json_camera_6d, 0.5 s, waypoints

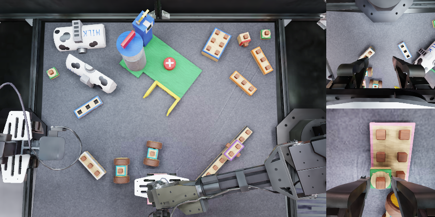R -3 225 788, 0 12 99, -100 1 0, 30. L -315 91 637, 4 13 99, 1 -99 13, 53. Camera 844, 0 -12 -99
{"right": {"position": [-0.003, 0.225, 0.788], "rotation": [0.009, 0.993, -0.117, -1.000, 0.009, -0.001], "gripper": 0.030}, "left": {"position": [-0.315, 0.091, 0.637], "rotation": [-0.999, -0.002, 0.039, 0.007, -0.992, 0.126], "gripper": 0.053}}

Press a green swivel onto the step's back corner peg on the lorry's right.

{"right": {"position": [0.001, 0.224, 0.806], "rotation": [0.003, 0.993, -0.115, -1.000, 0.003, 0.005], "gripper": 0.000}, "left": {"position": [-0.314, 0.090, 0.642], "rotation": [-1.000, 0.001, 0.013, 0.000, -0.993, 0.117], "gripper": 0.054}}
